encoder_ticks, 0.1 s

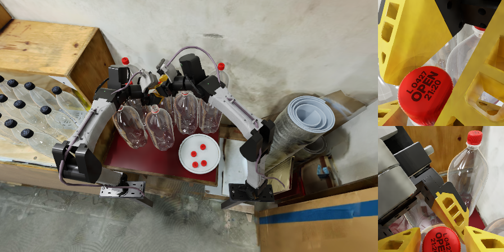R joints 43 113 118 -32 -25 -12, 365 124 349, 31 86 -40, 94 -34 0, 37. L joints -9 83 76 -30 51 37, 362 126 308, 39 -84 -38, -92 -37 -11, 52. Camera -145 -4 913, 49 0 -87, 2 -100 1
2538,3335,3395,1686,1768,1915,37,1950,2998,2917,1712,2631,2464,52

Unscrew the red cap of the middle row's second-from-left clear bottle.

2532,3340,3400,1687,1752,1910,25,1950,3003,2920,1702,2617,2457,50
